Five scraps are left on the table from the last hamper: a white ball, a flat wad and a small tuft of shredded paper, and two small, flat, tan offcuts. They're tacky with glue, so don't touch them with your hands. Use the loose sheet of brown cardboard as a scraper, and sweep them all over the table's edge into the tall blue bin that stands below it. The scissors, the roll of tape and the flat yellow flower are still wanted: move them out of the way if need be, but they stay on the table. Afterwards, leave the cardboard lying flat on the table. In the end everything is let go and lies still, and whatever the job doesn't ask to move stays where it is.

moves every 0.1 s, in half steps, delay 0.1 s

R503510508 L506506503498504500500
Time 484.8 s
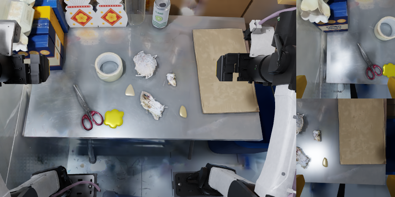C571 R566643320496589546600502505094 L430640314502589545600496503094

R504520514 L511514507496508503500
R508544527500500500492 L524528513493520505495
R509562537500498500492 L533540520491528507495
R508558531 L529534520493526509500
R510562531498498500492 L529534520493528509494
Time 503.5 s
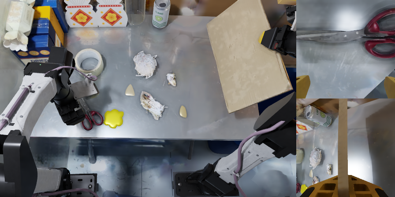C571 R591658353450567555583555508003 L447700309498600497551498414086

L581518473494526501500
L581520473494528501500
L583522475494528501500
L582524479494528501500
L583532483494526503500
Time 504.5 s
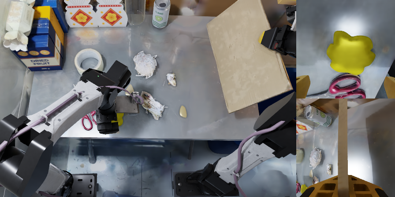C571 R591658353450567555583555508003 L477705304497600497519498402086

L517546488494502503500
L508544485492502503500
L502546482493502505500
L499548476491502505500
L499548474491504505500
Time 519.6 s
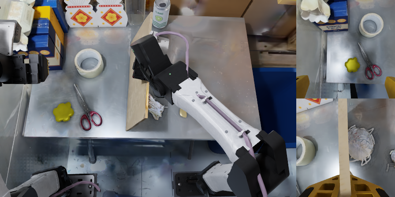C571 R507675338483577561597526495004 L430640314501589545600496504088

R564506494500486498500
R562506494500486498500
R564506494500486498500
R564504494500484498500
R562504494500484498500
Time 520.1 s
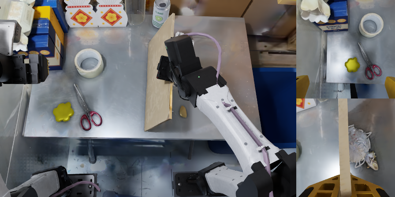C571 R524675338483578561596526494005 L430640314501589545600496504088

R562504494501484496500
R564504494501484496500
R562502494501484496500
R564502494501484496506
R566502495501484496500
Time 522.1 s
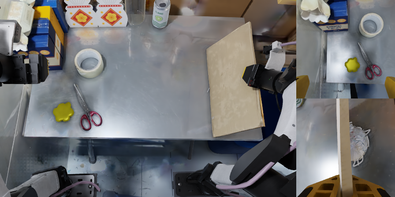C571 R587677334474577558594535497006 L430640314501589545600496504088

R597490520507492477500
R601488519507492477500
R605488519505492477500
R587488519505494477500
R583490519507492477500
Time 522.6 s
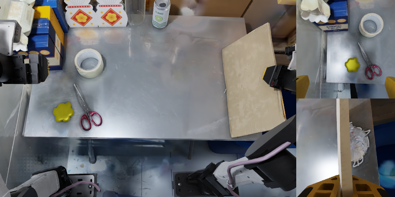C571 R603677334473577558594535497006 L430640314501589545600496504088

R589488519507492477500
R607490518505494477500
R610490520507492477500
R608490520507492477500
R610490520507490477500
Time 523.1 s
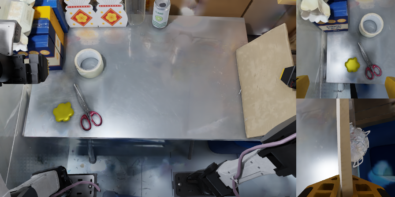C571 R617677334473577558594535497006 L430640313501589545600496504088

R610490520507490477500
R608490520507490477500
R587474521509492473500
R567458519508492469500
R518410530516490468500
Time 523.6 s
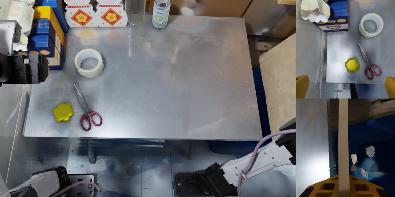C571 R635680331477581553595530495004 L430640313501589545600496504088

R492374543521488463500
R479374543522488467500
R474366546526488468500
R478382549529490474500
R482404545528490480500
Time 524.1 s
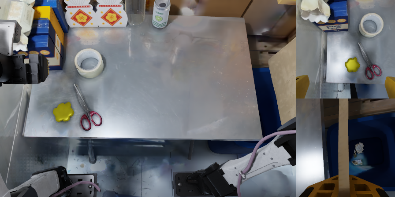C571 R637673330486586550598518496004 L430640313501589545600496504088

R484420544526490484500
R484424544526490486500
R484424546526490486500
R482424547527490488500
R483428541525490489500
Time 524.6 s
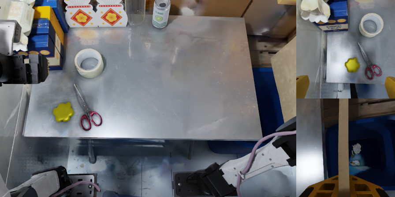C571 R636670331489586550599515497004 L430640313501589545600496504088

R486444530521494493500
R492470519514496498500
R495494511506498503500
R499506506
R501510504
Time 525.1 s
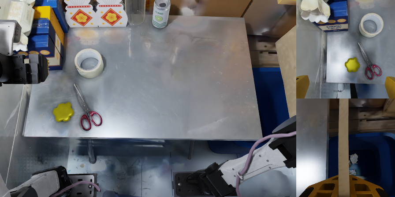C571 R634661335491580559600510502004 L430640313501589545600496504088

R503510504
R502510502
R502510500
R502510500
R502510500
R502510500
R502510500
R502510500
R502510500
R502508500
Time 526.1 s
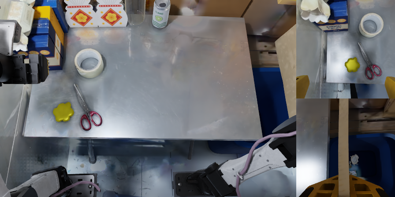C571 R634661335491580559599510502004 L430640314501589545600496504088

R502504500
hold
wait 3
R480506503501500506500
R459512507500500512500
R431520511499500522500
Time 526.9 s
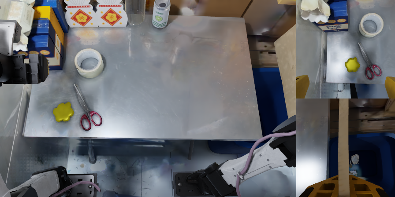C571 R635662336490580559599511502004 L430640314501589545600496504088

R409516512502498528500
R403502513506500528500
R426482508509500519500
R424482506507502519500
R418490507507502523500
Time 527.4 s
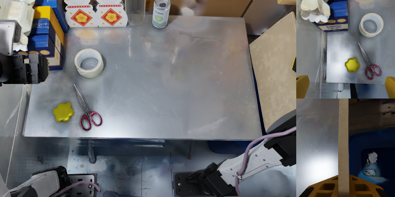C571 R620670339476579556596528502004 L430640314501589545600496504088

R402498509506500528500
R422492506505500524500
R422490506505502524500
R418492507507502525500
R402498507506500529500
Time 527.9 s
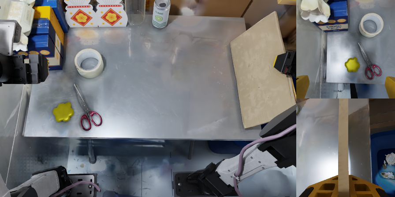C571 R607674342465575555591541502004 L430640314501589545600496504088

R422492504505500526500
R424492504505502526500
R420494504506502528500
R402498505504500532500
R421492500503500526500
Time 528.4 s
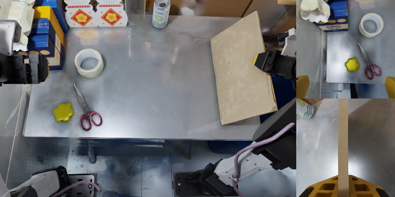C571 R592678346454569556584554503004 L430640314501589545600496504088

R427502499503502526500
R430512501503502526500
R437508496501502524500
R462520491500502518500
R494534487501502510500
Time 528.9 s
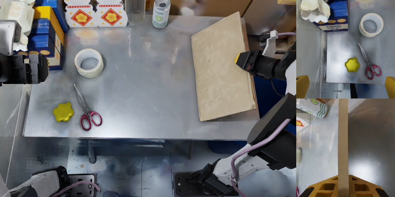C571 R580683348445562556576565504004 L430640314501589545600496504088

R516548486501500506514
R532564486
R540580485
R543578486500500502496
R535574487502498502504
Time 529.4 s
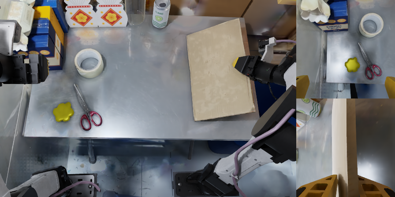C571 R584692349443560556574567503017 L430640314501589545600496504088

R530576486
R526582482500498498508
R520578481500498498505
R510556481498498498512
R499538478496498501510
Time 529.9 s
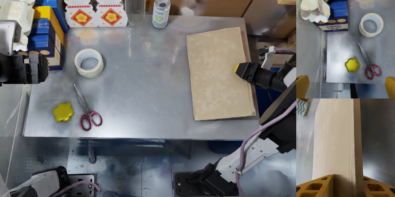C571 R590704350443558557574568504027 L430640314501589545600496504088

R497518480498500498519
R500508482498500498514
R524506483498500500509
R548504484
R573498490
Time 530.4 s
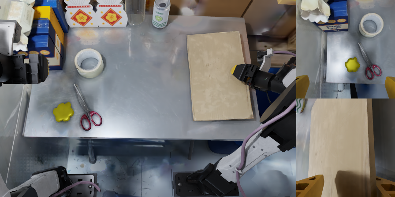C571 R590707348442559556573569504049 L430640314501589545600496504088

R586494497505500495500
R570460497507498493500
R552432497507498493500
R536400497507498493500
R530380498507498493500
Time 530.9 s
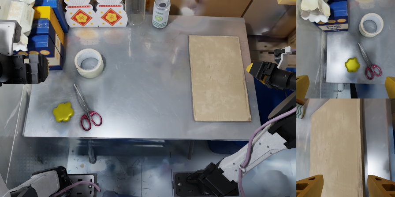C571 R602700348441559555572570502049 L430640314501589545600496504088

R526390497509500493500
R526404497511500491500
R517434492509500491500
R515454492509500491500
R511468489507502493500
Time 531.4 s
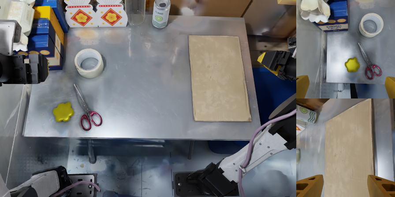C571 R605686349441559554572570502049 L430640314501589545600496504088

R509472489507502493500
R509472489507502493500
R509472489505502495500
R507474489505502495500
R503486494
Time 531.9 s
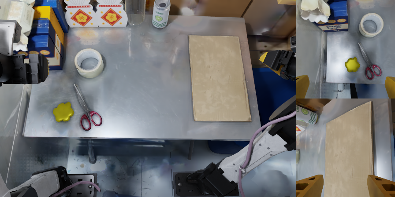C571 R606684349442559556573568503049 L430640314501589545600496504088

R499494496
R497504496
R497506496
R497506496
R498504498
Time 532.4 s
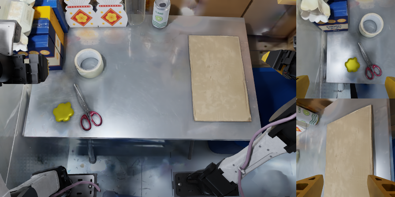C571 R606682348443559557574567504049 L430640314501589545600496504088

R498504498
hold
hold
hold
hold
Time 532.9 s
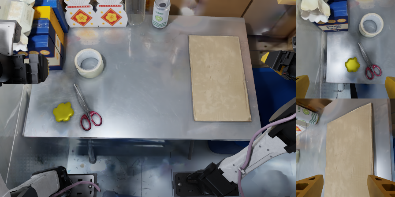C571 R606682348443559557574567504049 L430640314501589545600496504088

hold
hold
hold
hold
hold
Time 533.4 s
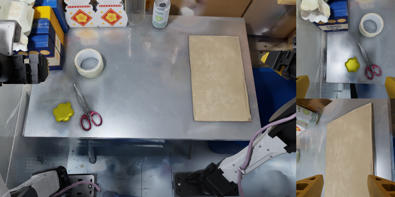C571 R606682348443559557574567504049 L430640314501589545600496504088

hold
hold
hold
hold
hold
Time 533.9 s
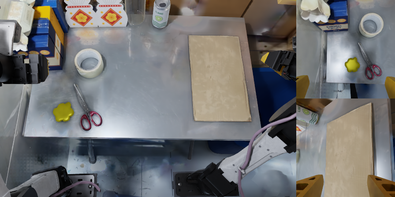C571 R606682348443559557574567504049 L430640314501589545600496504088

done
